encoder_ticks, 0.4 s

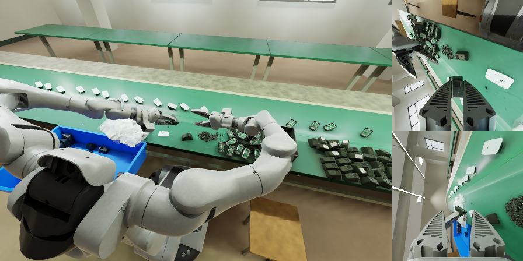R joints 1 -54 -105 -64 139 -61 35, 579 -60 158, 18 95 -25, 1 -26 -97, 86. L joints -46 73 155 -136 24 12 -15, 546 78 117, 61 -53 -59, -17 63 -75, 34. Camera -82 -273 751, 67 21 -71, 30 -95 1
2058,1429,856,1318,3625,1349,2448,86,1519,2880,3809,499,2325,2184,1880,34

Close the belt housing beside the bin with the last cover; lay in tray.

2059,1429,853,1318,3625,1350,2449,87,1511,2887,3791,504,2230,2186,1842,23
